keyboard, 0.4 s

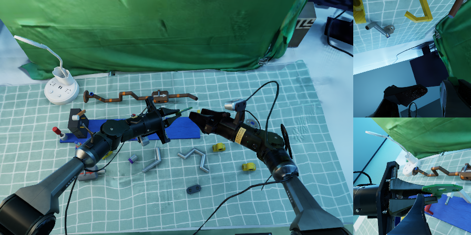R 79 663 329, -78 25 57, 56 67 48, 64. L 8 689 341, 77 41 48, -38 -31 87, 9. Camera 902, 1 90 43, 100 -2 0

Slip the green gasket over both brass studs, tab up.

L> x9
